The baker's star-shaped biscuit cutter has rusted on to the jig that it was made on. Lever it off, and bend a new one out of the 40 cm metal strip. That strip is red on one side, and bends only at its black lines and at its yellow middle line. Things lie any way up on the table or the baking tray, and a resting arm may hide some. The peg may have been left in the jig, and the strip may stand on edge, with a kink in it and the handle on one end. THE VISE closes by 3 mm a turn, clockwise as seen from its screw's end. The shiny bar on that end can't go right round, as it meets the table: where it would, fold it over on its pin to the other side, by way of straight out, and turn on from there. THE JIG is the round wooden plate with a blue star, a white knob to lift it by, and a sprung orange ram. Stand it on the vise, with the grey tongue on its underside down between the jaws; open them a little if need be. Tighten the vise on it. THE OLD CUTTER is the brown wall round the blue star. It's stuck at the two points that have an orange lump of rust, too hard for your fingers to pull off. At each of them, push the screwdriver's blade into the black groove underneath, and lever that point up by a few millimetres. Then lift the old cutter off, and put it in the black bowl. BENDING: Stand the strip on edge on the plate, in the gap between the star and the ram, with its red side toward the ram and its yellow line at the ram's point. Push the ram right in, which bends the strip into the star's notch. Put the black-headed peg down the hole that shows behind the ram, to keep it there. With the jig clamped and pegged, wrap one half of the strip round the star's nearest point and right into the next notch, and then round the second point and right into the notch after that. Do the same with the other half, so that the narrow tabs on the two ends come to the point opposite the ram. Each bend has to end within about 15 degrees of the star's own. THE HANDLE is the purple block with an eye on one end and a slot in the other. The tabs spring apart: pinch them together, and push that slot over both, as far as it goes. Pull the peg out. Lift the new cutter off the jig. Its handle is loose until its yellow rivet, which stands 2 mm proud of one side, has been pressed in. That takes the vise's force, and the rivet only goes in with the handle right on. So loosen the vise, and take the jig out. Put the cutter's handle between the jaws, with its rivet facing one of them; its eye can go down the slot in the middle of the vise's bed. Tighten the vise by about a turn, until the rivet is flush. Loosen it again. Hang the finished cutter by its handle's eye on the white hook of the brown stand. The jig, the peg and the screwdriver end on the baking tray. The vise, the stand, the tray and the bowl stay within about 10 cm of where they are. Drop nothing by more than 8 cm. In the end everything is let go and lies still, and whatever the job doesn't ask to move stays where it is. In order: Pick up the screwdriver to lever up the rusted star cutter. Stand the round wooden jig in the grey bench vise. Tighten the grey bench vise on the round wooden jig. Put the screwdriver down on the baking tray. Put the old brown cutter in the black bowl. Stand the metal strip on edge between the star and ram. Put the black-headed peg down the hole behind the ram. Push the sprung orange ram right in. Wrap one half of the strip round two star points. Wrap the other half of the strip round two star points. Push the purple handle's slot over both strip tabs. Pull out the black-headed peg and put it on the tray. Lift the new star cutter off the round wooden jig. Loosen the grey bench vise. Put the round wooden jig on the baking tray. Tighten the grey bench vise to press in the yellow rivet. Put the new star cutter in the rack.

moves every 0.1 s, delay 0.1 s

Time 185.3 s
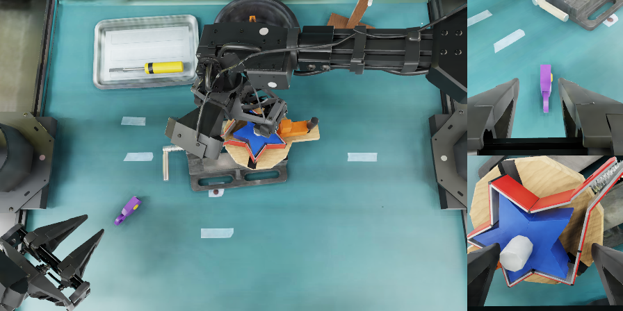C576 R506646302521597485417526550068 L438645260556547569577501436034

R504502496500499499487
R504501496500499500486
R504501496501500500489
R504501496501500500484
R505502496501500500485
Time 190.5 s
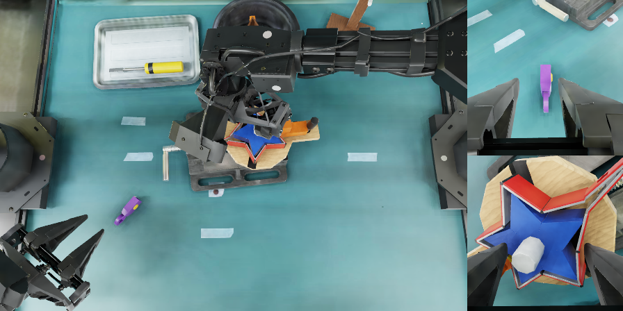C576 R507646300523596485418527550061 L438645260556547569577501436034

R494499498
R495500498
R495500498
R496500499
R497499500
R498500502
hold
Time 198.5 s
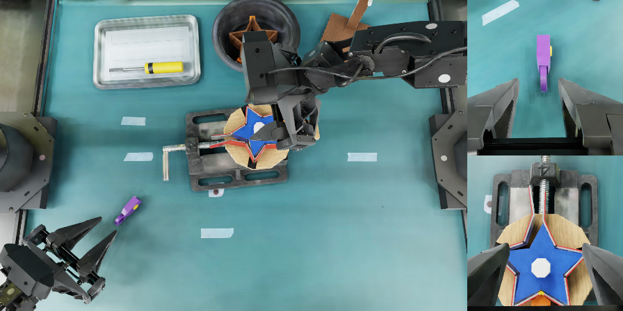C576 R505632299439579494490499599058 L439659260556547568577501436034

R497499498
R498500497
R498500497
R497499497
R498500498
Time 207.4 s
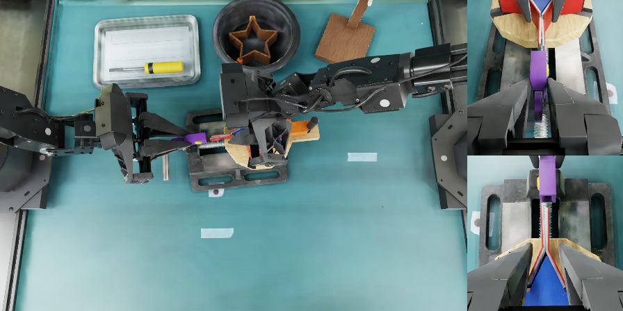C576 R496647297438578496492499600020 L479647296589544508509500400014

L502497498
L502497497
L502497497
L502497498
L501497498
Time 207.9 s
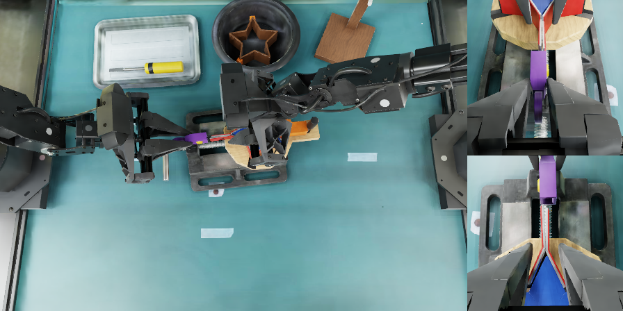C576 R496647297438578496492499600020 L479647296589544508509500400014

L501498499
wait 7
L501499499
hold
hold
L502501500499499500490
L504500500
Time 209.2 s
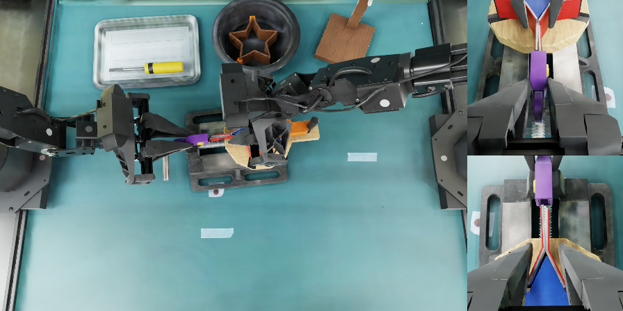C576 R496647297438578496492499600020 L480646295590544507508500400013

L505501501
L505502501
L507503501
L500500500
L500500500
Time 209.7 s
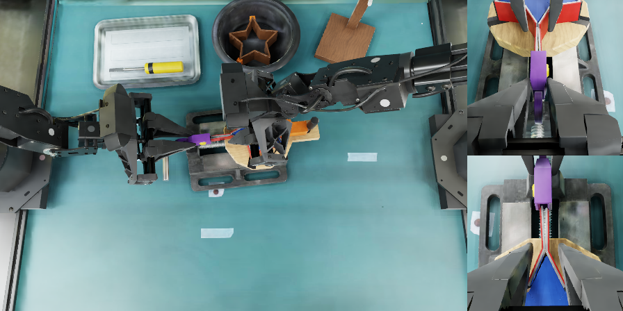C576 R497647297438578496492499600019 L481646295590544508509500400013

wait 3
L500501500
L499502500
L499503500501501500490
L499504501
L499503501
L499504501
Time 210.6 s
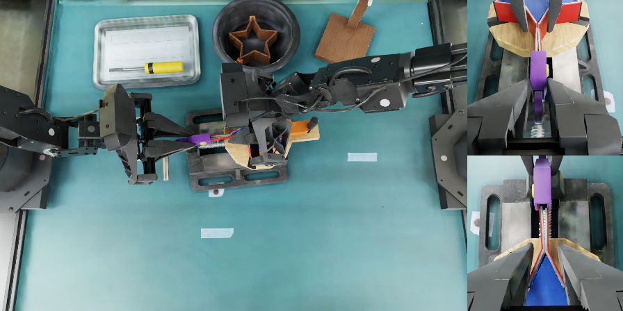C576 R497647297438578496492499600019 L481646295590543507508500400014

L499504501
L499504501
L498504501
L498504501
L498504501
L498504501
L497503501
L495502501
L495503501
L495503501
L496504501
L496504501
L496504501
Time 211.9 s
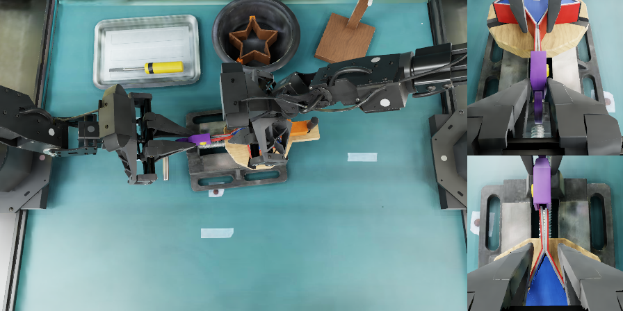C576 R497647297438578496492499600018 L481646295590543507508500400013

L496505501
L496505501
L496505501
L496505501
L497504501
L497504500
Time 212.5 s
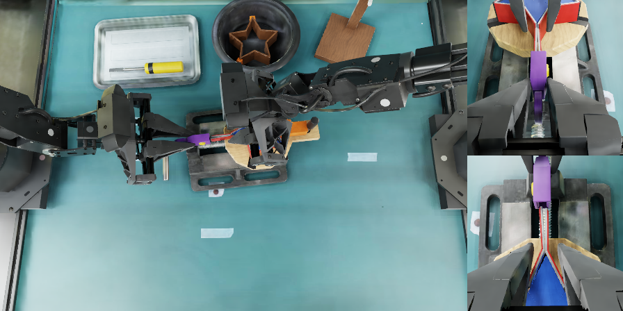C576 R497647297438578496492499600018 L481646295590543507508500400013

L498503501
L499502500
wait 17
L500500501
hold
hold
L501500500
hold
L502500501
L502499501
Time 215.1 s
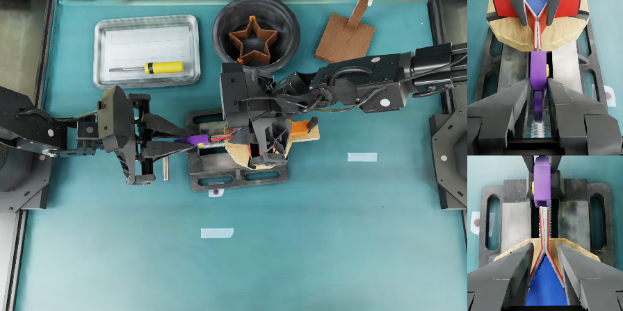C576 R497647297438578496492499600018 L480647295590544507508501400014

L503498501
L504498501
L505498501
L505498501
L506497501
L506496501
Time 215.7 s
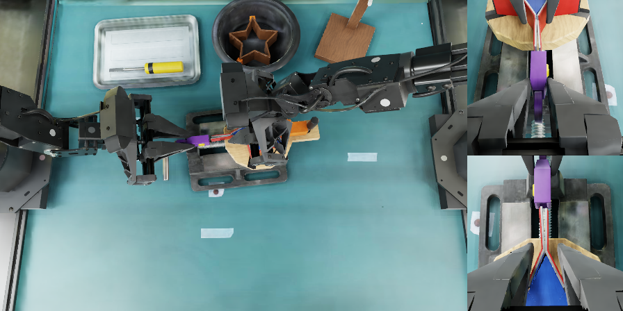C576 R497647297438578496492499600018 L480648295589545507507501400014

L506497502
L506497501
L507497501
L507496501
L508496501
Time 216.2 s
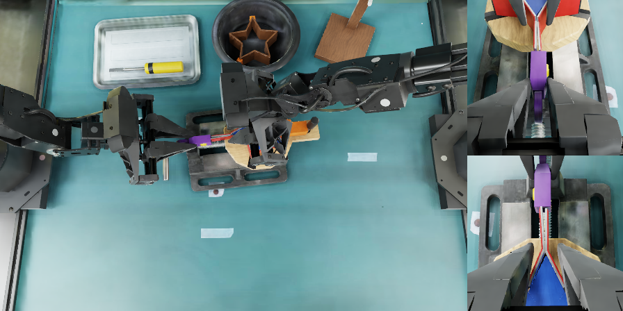C576 R497647297438578496492499600018 L481648295589545507507501400014

L500500500500500500490
L500500500
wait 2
L498498500
L496497500499499497490
L496496500
L497494500
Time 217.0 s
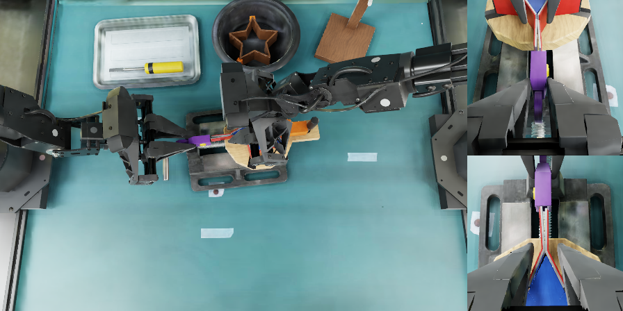C576 R497647297438578496492499600018 L481648295589544507508501400014

L498494500
L499493500
L499495500
L500495500
L501496500
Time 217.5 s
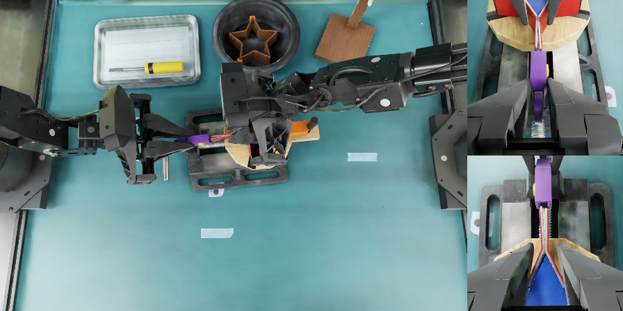C576 R497647297438578496492499600018 L480648295589544507508500400014

L502495500
L502495500
L502495500
L502495500
L502494500
L502494500
L501497500
L502498500
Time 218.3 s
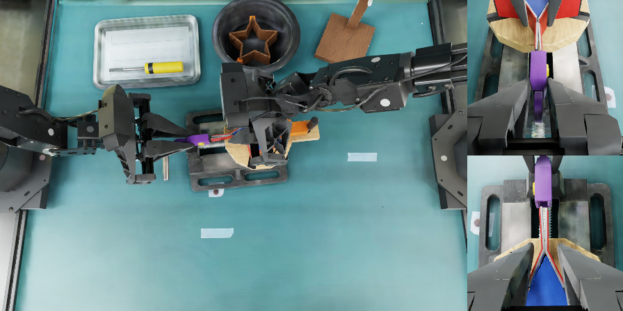C576 R497647297438578496492499600018 L480647295590544507508500400014

L501498500
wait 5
L500501500
hold
L501501500
L501502500
L500502500
L500502500
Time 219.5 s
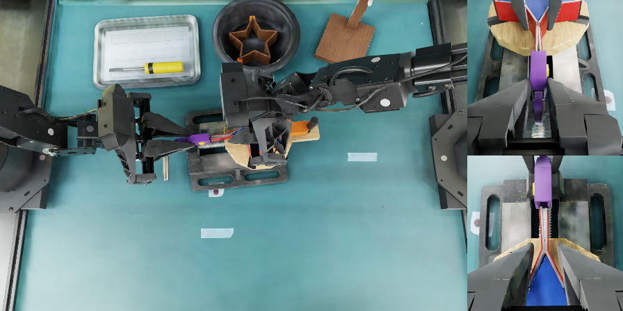C576 R497647297438578496492499600018 L481646295590543507508500400014

L500503500
L500503500
hold
hold
hold
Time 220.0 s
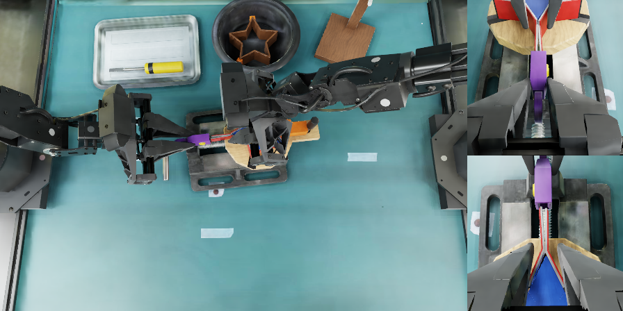C576 R497647297438578496492499600018 L481647295590543507508500400013

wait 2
L501500500
hold
L502500501
L503500500
L503500500500500501490
L502500500
L502499500
hold
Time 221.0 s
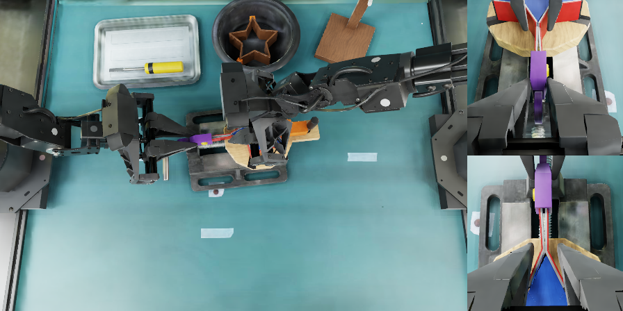C576 R497647297438578496492499600018 L482647296590544507508500400013

hold
hold
L502500500
L504499501
L505499501
L506500501
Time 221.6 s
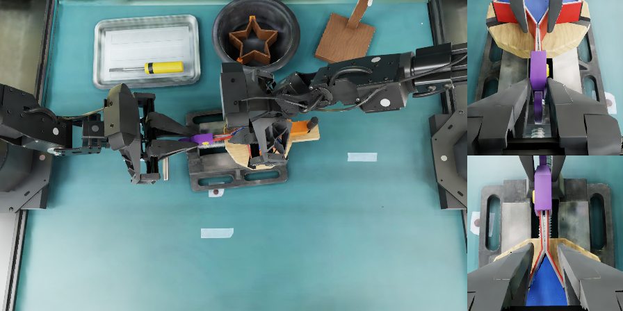C576 R497647297438578496492499600018 L482647296589544507508500400013

L500500500
L500500500
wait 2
R500500500500500500505
L501499500
R500500500500500500514 L501498500
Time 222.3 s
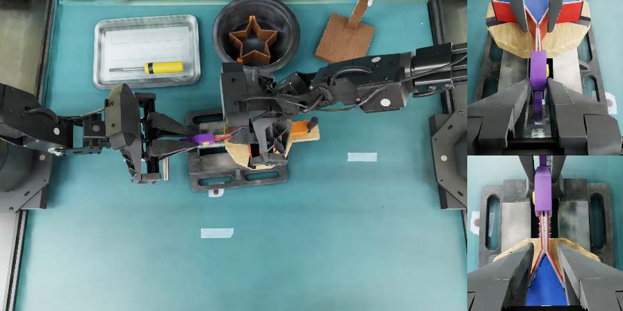C576 R497647297438578496492499600018 L482647296589544507508500400013

R500500500500500500507 L501498500
R499501500500500500514 L503498500
R499501500500500500509 L503498501
R499501500500500500506 L503499500
L504498500
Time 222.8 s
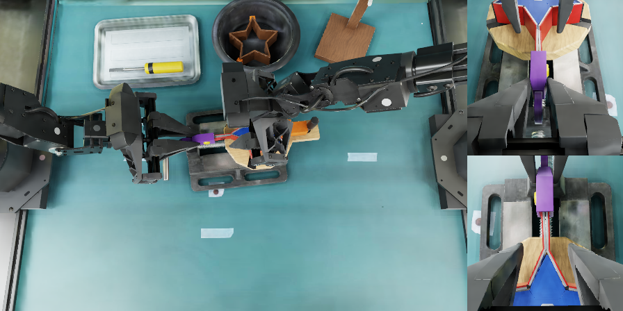C576 R497647297438578495492500600035 L483647296589544507508500400014

L503499500
L503499500
L503500500
hold
hold
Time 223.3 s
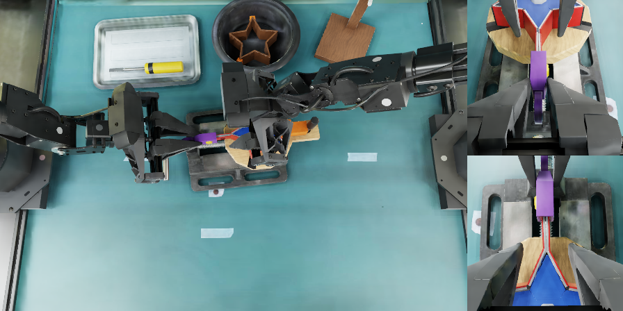C576 R497647297438578495492500600035 L484647296590544507508499400014

hold
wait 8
R508488501 L502500500
R517477502 L505500500
R525467503501499500500 L506501501
R529466504502498500500 L507500501
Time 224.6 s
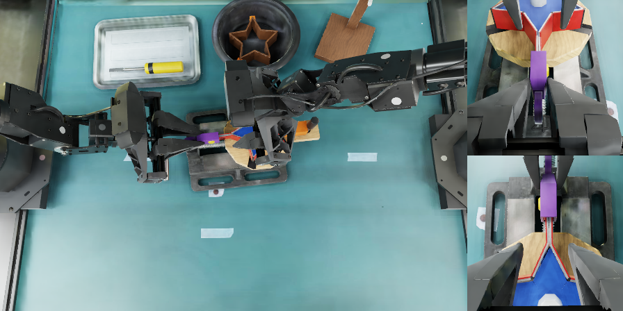C576 R499643297438578495491499600035 L485647296590544507508500400014

R532473505512488496500 L507501501
R534480503522479493500 L507501501
R536485501530470491500 L508500501
R537487498534465490500 L507501501
R536488496535463490500 L506500500
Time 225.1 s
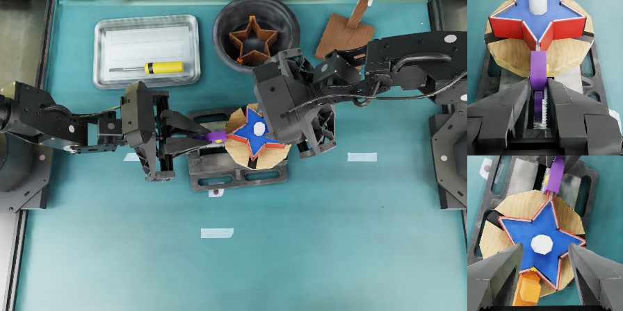C576 R512632298445584501462474589035 L489647296590544507508500400013

R536488497535464490500 L505500500
R536489498535464489500 L504501500
R536489498536464489500 L503500501
R536489498536464489500 L503501501
R536489498536464490500 L503500500
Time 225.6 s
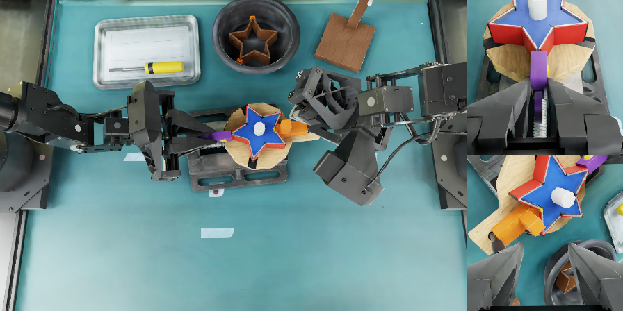C576 R527624295454586521416450522035 L491647296590544507508500400013

R535490499536464490500 L503500500
R535490499536465489500 L504499500
R534491500536465489500 L504499501
R533492500536465489500 L504499500
R527498502533469490500 L504499501
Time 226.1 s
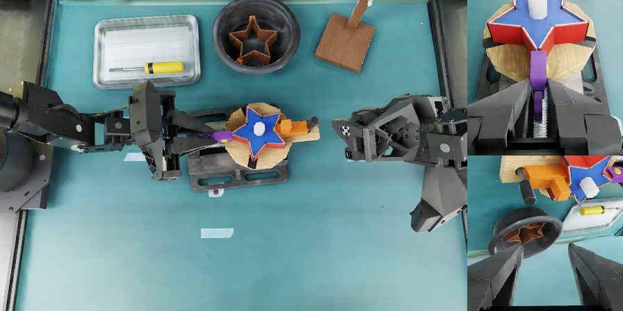C576 R540618293450578537416468456035 L491647297589544507508500400014

R521503503530473492500 L504499501
R506518506521482494500 L504499500
R493531507514489496500 L504499500
R485539509508495496500 L504499500
R483541510504499496500 L504499500
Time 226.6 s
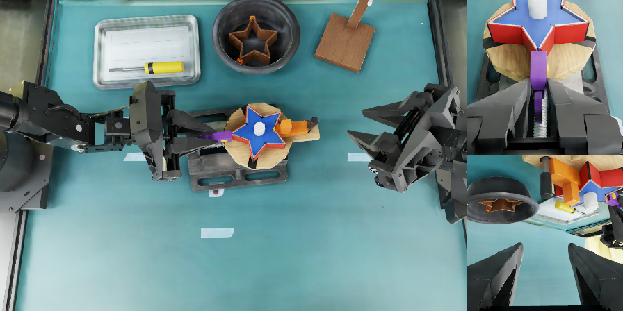C576 R542622293442569543435493424035 L491647297589544507508500400013

R487533510503500497500 L504499500
R493525509503500498500 L504499500
R498516507503500498500 L504499500
R502510506502501497500 L504499500
R504508506502502497500 L504499500
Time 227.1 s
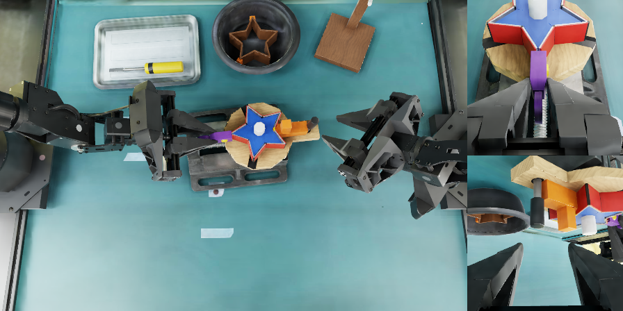C576 R537631294442569543437495423035 L491647297589544507508500400014

R504507506502502498500 L504499500
R504506506502501498500 L504499500
R504506505502501498500 L504499501
R503505504 L504499500
R502503503 L504499500
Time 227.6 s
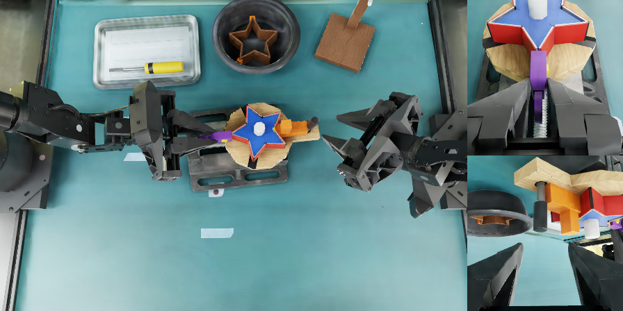C576 R537632295443569544436496423035 L491647297589544507508500400013

R502502502 L504499500
R501501501 L504499500
L504499500
L503499500
L504499500
L504499500
L504499500
L503499500
L503498500
R492509507 L502499500
R485517513 L500499500
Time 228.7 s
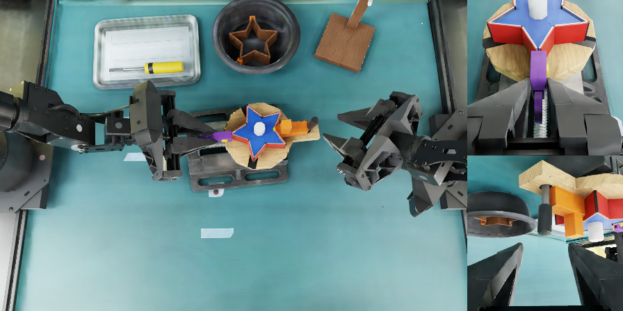C576 R537633296444569545436497423035 L491647297589544507508500400013

R483519515
R485516511
R489510506
R491505503
R493500501
